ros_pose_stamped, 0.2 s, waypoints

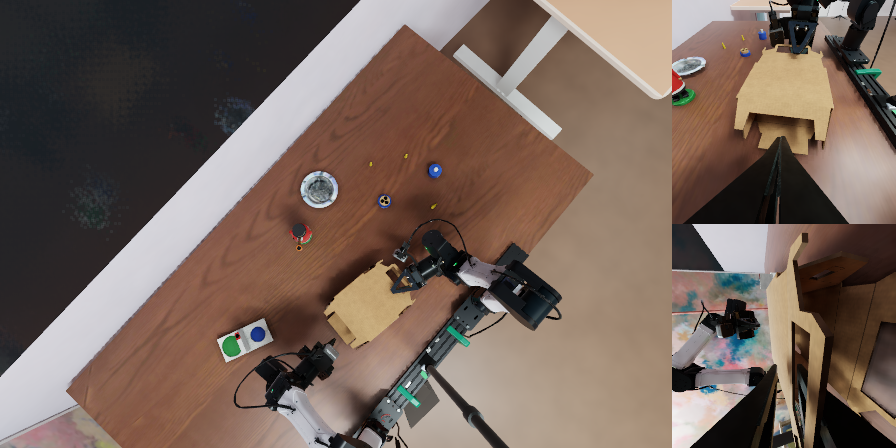R 223 -100 89, 27 93 -27, -7 -26 -96, 22. L 262 135 118, -4 -86 -51, -100 5 1, 0. Camera 358 -5 1345, 10 -9 -99, -75 -66 -1
right_pose: {position: {x: 0.2232, y: -0.0995, z: 0.0893}, orientation: {x: -0.789, y: 0.108, z: -0.087, w: 0.599}}
right_gripper: {position: 0.0215}
left_pose: {position: {x: 0.2618, y: 0.1350, z: 0.1178}, orientation: {x: 0.600, y: -0.626, z: 0.341, w: 0.362}}
left_gripper: {position: 0.0000}

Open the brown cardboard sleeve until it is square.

right_pose: {position: {x: 0.2225, y: -0.0984, z: 0.0938}, orientation: {x: -0.792, y: 0.110, z: -0.090, w: 0.593}}
right_gripper: {position: 0.0000}
left_pose: {position: {x: 0.2618, y: 0.1350, z: 0.1177}, orientation: {x: 0.600, y: -0.626, z: 0.341, w: 0.362}}
